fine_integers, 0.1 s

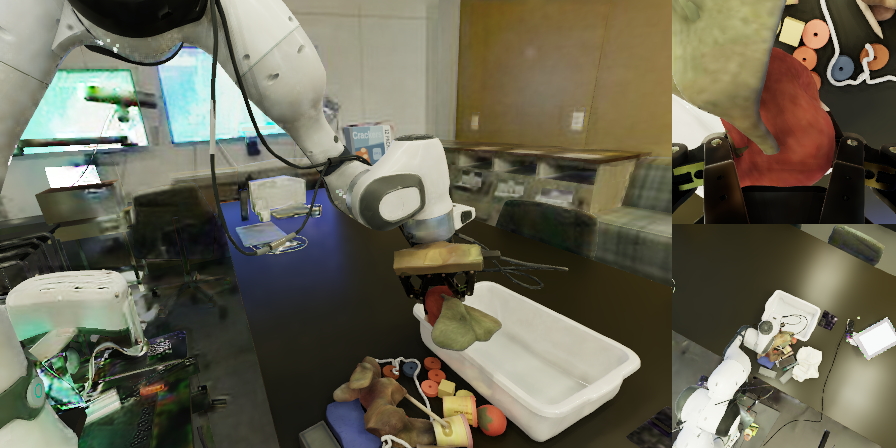R 685 13 181, 20 1 -98, -77 62 -15, 56. Camera 290 -446 557, 35 88 -31, 92 -38 -6
68515,1335,18067,-12937,26583,-1202,5639

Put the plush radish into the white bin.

73719,1442,17755,-12977,26031,-1660,1630
